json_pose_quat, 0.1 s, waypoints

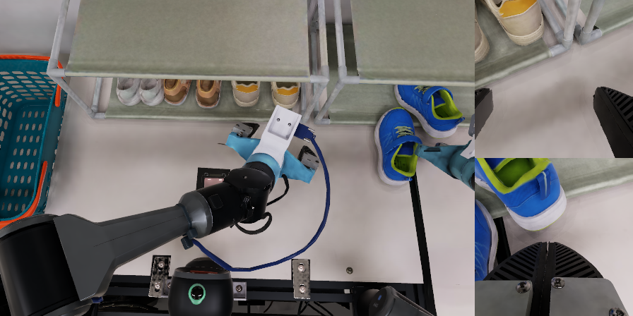R 309 -446 199, 54 -18 -82, -27 -96 3, 0. L 317 -99 209, 60 -29 -75, -43 -90 0, 95. Camera 88 -18 846, 29 0 -96, 3 -100 0
{"right": {"position": [0.309, -0.446, 0.199], "rotation": [0.054, 0.946, -0.125, 0.294], "gripper": 0.000}, "left": {"position": [0.317, -0.099, 0.209], "rotation": [0.079, 0.911, -0.205, 0.348], "gripper": 0.095}}

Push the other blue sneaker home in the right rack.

{"right": {"position": [0.260, -0.446, 0.198], "rotation": [0.062, 0.943, -0.128, 0.300]}, "left": {"rotation": [0.077, 0.912, -0.204, 0.347], "gripper": 0.097}}
